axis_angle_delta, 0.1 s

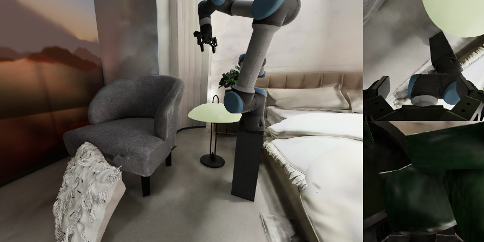R 198 -1044 577, 28 -28 -92, -89 -42 -14, 14. L 302 222 869, -21 14 -97, -54 -84 0, 85. Camera -26 1219 664, 45 -86 -24, -88 -47 0

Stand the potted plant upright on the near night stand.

right position: 0.2 0.1 -0.1; rotation: 0.94 -0.33 -0.02 0.7; gripper: 4.2
left gripper: 8.5
